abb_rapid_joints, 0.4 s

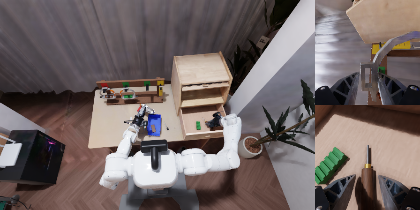R joints -88 -33 95 -64 11 29 73, 383 -472 38, 34 46 -82, 53 -81 -24, 39. L joints 99 -69 -70 -105 77 -6 18, 474 62 236, 83 -48 27, 26 -9 -96, 26. Camera -148 -15 1333, 50 -2 -87, -6 -100 -1
T_ROB_R: MoveAbsJ [-88.1,-33.1,94.7,-64.0,10.5,28.9,73.4], vmax, fine, tool0;
T_ROB_R: g_MoveTo 39.2;
T_ROB_L: MoveAbsJ [99.1,-68.9,-70.4,-104.6,76.7,-5.9,17.7], vmax, fine, tool0;
T_ROB_L: g_MoveTo 25.9;

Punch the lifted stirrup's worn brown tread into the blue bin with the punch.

T_ROB_R: MoveAbsJ [-87.9,-33.3,94.4,-63.6,10.4,28.6,73.2], vmax, fine, tool0;
T_ROB_R: g_MoveTo 0.0;
T_ROB_L: g_MoveTo 0.0;
